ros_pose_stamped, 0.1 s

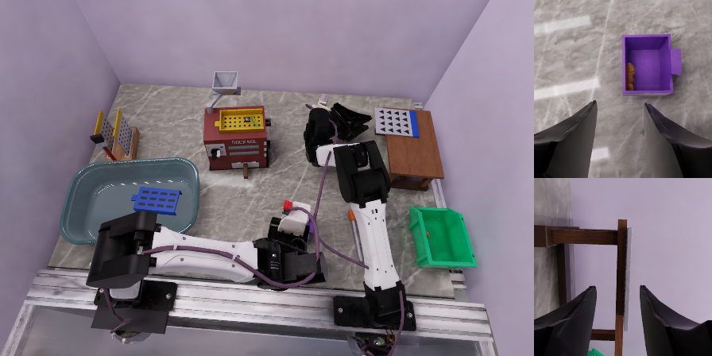R 554 -305 97, 58 -81 -1, 4 1 100, 39. L 160 -77 93, 83 -14 -54, -17 -99 -1, 40. Camera -104 -37 849, 49 3 -87, 7 -100 1
right_pose: {position: {x: 0.5537, y: -0.3053, z: 0.0970}, orientation: {x: 0.673, y: 0.232, z: 0.201, w: 0.673}}
right_gripper: {position: 0.0392}
left_pose: {position: {x: 0.1597, y: -0.0768, z: 0.0934}, orientation: {x: 0.875, y: -0.077, z: 0.476, w: 0.039}}
left_gripper: {position: 0.0399}

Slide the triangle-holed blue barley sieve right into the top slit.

right_pose: {position: {x: 0.5557, y: -0.3109, z: 0.1057}, orientation: {x: 0.675, y: 0.215, z: 0.212, w: 0.673}}
right_gripper: {position: 0.0397}
left_pose: {position: {x: 0.1599, y: -0.0766, z: 0.0931}, orientation: {x: 0.875, y: -0.077, z: 0.476, w: 0.038}}
left_gripper: {position: 0.0400}
